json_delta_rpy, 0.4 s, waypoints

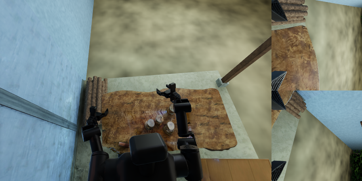R 627 -236 230, 78 35 -51, 37 -93 -7, 103. L 478 336 151, 77 -23 -60, -27 -96 1, 103. Camera 68 45 1310, 44 -3 -90, -6 -100 0

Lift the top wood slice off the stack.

{"right": {"position": {"x": -21.8, "y": 118.9, "z": 45.5}, "rotation": {"roll": -2.2, "pitch": 2.2, "yaw": 11.9}}}
